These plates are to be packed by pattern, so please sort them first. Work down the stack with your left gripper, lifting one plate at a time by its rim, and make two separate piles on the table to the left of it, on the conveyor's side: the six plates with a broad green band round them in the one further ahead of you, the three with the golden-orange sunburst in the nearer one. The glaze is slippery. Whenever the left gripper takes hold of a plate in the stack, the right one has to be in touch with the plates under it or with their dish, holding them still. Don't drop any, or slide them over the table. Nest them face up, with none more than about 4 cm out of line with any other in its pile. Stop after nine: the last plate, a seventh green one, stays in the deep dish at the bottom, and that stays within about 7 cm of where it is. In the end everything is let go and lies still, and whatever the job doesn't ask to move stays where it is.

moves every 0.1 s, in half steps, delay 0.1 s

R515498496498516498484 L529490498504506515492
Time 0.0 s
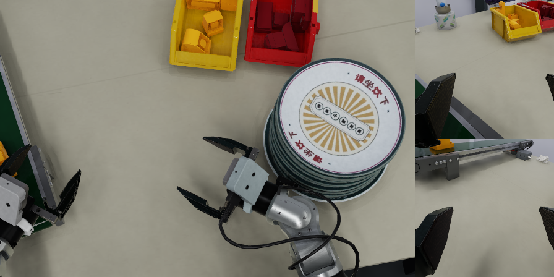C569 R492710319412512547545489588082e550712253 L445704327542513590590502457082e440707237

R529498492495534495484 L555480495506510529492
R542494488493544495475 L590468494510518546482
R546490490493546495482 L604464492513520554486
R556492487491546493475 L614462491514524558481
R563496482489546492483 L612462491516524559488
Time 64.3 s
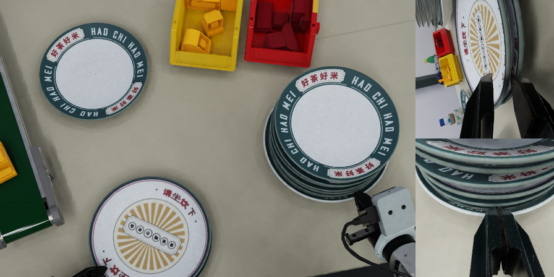C569 R556721313468549581593501537000e565707234 L471723283571541557471591470016e428689215

R498506498 L471492478
R498506498 L462484483
R498506498 L487462506508498499500
R498506498 L511456522508496499500
R498506498 L557440544508494497500
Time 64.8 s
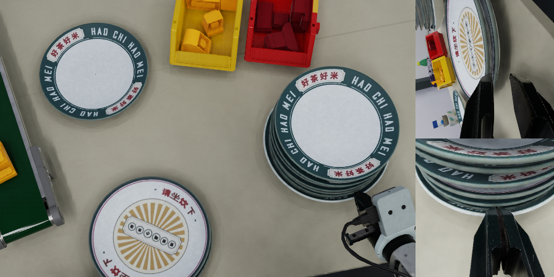C569 R556721313468549581593501537000e565707234 L468723278570546554468589467016e427687215

R498506498 L587430558506492499500
R498506498 L616428568505492497500
R498506498 L628440568501492496500
R498506498 L635454565497490495500
R498506498 L635466561492490499500
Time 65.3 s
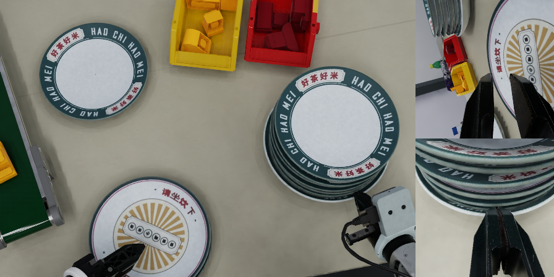C569 R556721313468549581593501537000e565707234 L492709293568544558468590470016e431693228

R498506498 L633474558492490503500
R496506497 L631476560491490505500
R498506498 L627476564495490505500
R498506498 L624478569495488505500
R496506497 L610484567497488506500
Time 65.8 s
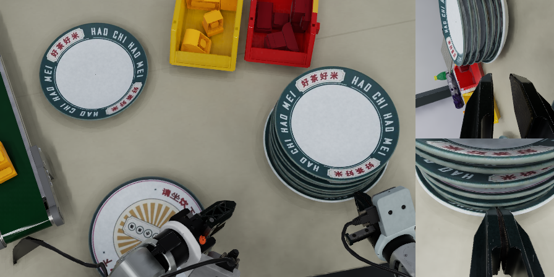C569 R556721313468549581593501537000e565707234 L523703306566548558466587465016e451704256

R498506498 L600484566499488504500
R496506497 L571498558502488502500
R496506497 L554504552504492501500
R496506497 L525500536506494499500
R496506497 L513488520506498497500
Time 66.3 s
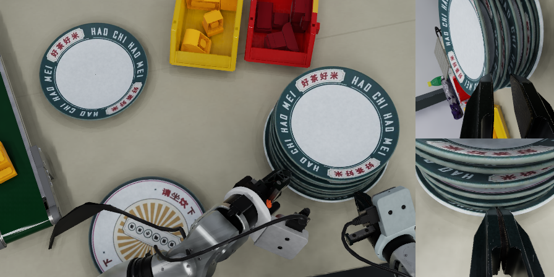C569 R556721313468549581593501537000e565707234 L538706316560553560465585460016e467700266

R496506497 L509478509507500495500
R498506498 L509474505507500493500
R498506498 L509474505507500493500
R496506497 L509472505509500493500
R498506498 L505478505507500495500
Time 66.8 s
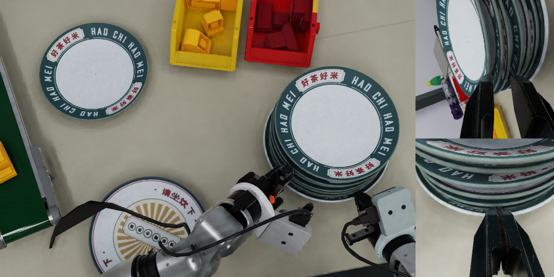C569 R556721313468549581593501537000e565707234 L539705317561552560465585461016e468700267

R498506498 L503486505
R496506497 L502490502
R496506497 L500494502
R498506498
R496506497
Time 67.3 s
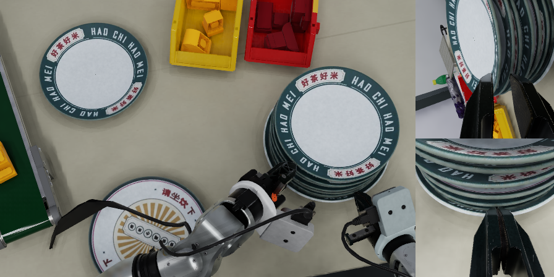C569 R556721313468549581593501537000e565707234 L539703317561550561467587462016e469699267

R496506497
R496506497
R498506498 L505504505
R498506498 L513506508
R496506497 L513510510
R498506498 L509512509
R496506497 L507512507
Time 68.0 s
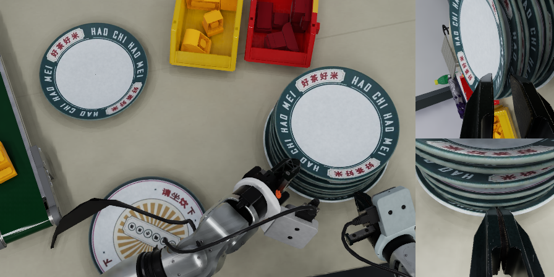C569 R556721313468549581593501537000e565707234 L541703319561549562468587463016e470699268

R496506497 L507512505
R496506497 L508510503
R496506497 L508510503
R498506498 L508510503
R498506498 L508512503
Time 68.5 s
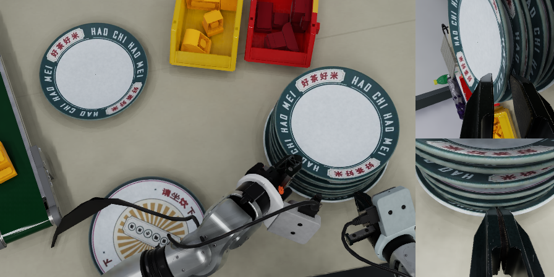C569 R556721313468549581593501537000e565707234 L542704321561549562468587463016e471698268

R496506497 L508510503
R498506498 L508510503
R498506498 L508510503
R496506497 L508510503
R496506497 L508510501
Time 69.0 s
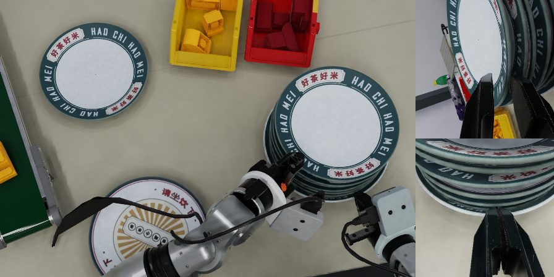C569 R556721313468549581593501537000e565707234 L543705322561549562468587463016e472698268

R496506497 L506510501
R496506497 L506508499500502500484
R496506497 L505506497500502502484
R498506498 L505504497500500500495
R498506498 L505504497500500500495
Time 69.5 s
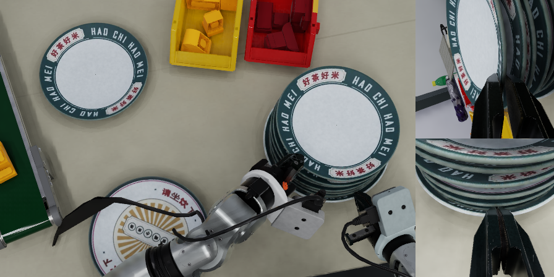C569 R556721313468549581593501537000e565707234 L543706322561549562468587463006e473698268

R498506498 L505504497500502500495
R498506498 L499490494
R498506498 L495478491
R498506498 L490466485
R498506498 L484458484
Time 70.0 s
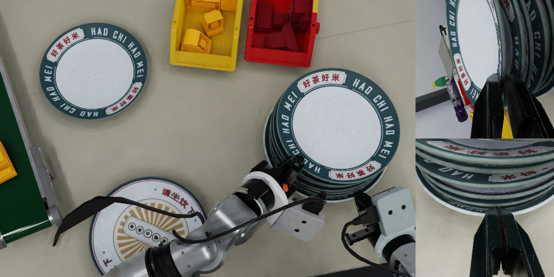C569 R556721313468549581593501537000e565707234 L543705320561551560465586462006e472697268

R498506498 L487460490
R498506498 L492464497505498497495
R496506497 L498474502505498497495
R498506498 L497478506505498497495
R498506498 L497482508505498495495
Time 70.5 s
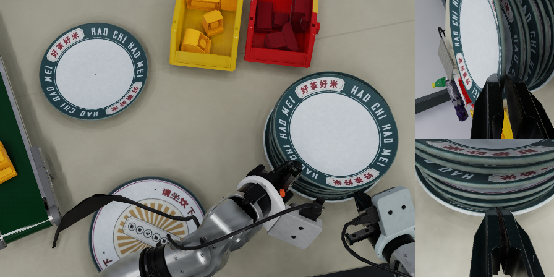C569 R556721313468549581593501537000e565707234 L542702318561553560465585461006e471697269

R496506497 L497482508505498495495
R498506498 L497482506507498495495
R496506497 L499482506505498495495
R496506497 L499484506505498497495
R498506498 L499490506
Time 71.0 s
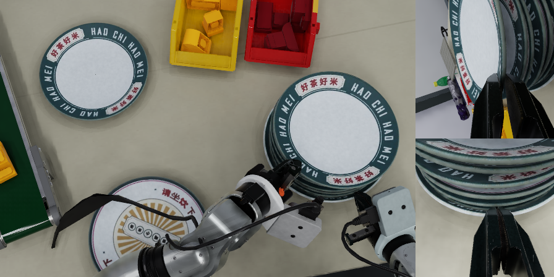C569 R556721313468549581593501537000e565707234 L541700319561551561467586462006e471697269

R496506497 L500494502
R496506497
R496506497
R496506497
R498506498
R498506498 L483486508505494497495
R496506497 L466474516509488491495
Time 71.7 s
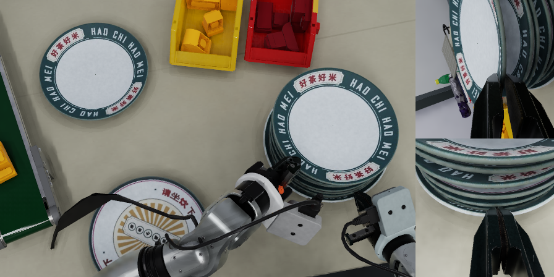C569 R556721313468549581593501537000e565707234 L541699319561549562467587463006e470697269

R496506497 L429480529507476493495
R498506498 L404494539503466496495
R496506497 L376504548498456498495
R496506497 L362508554498452500495
R496506497 L353508557498450500495
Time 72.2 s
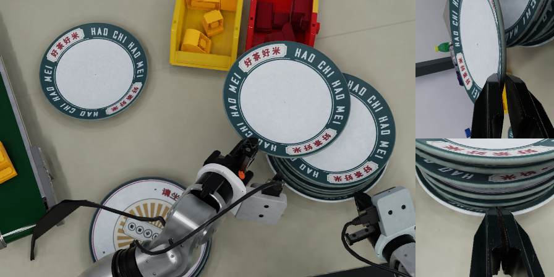C569 R556721313468549581593501537000e565707234 L519697329545546577480589459006e462698267

R496506497 L351504559498448498495
R498506498 L349506558498448498495
R498506498 L349510558498448500495
R496506497 L349522556498448500495
R498506498 L358534553498450500495
